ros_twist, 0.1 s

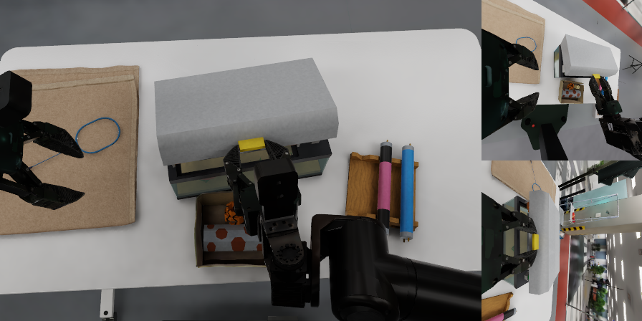R 460 -16 194, 91 14 -40, 15 -99 0, 44. L 403 256 226, 6 -50 -87, -99 -16 2, 63. Camera 152 5 824, 41 0 -91, -2 -100 -1

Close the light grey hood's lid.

right_twist: {linear: {x: -0.032, y: -0.008, z: -0.092}, angular: {x: -0.06, y: 0.16, z: 0.01}}
right_gripper: {position: 0.038}
left_twist: {linear: {x: 0.000, y: 0.000, z: 0.000}, angular: {x: 0.00, y: 0.00, z: 0.00}}
left_gripper: {position: 0.064}
